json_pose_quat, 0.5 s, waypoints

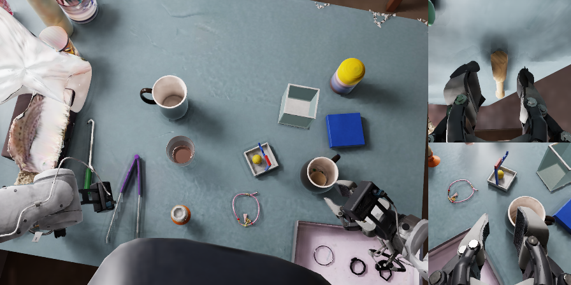R 332 -232 152, 41 77 -50, 88 -47 -1, 31. L 186 368 25, -14 31 -94, -91 -41 0, 43. Camera 189 -6 1039, 23 4 -97, 17 -99 0
{"right": {"position": [0.332, -0.232, 0.152], "rotation": [0.260, -0.743, -0.443, -0.428], "gripper": 0.031}, "left": {"position": [0.186, 0.368, 0.025], "rotation": [0.093, -0.828, 0.534, 0.143], "gripper": 0.043}}

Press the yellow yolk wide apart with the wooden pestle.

{"right": {"rotation": [0.259, -0.743, -0.443, -0.429], "gripper": 0.032}, "left": {"position": [0.185, 0.370, 0.014], "rotation": [0.093, -0.827, 0.535, 0.143], "gripper": 0.044}}
